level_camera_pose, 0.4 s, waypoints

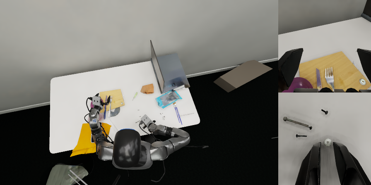R 36 1042 127, -39 81 43, 72 -2 69, 18. L -265 888 291, 22 32 92, 97 -3 -22, 82. Camera 1056, -1 94 33, 100 1 0
R509761282461581543572498569018 L434722323522532592597497478082

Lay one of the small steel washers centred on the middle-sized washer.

R509761283461581543572498570017
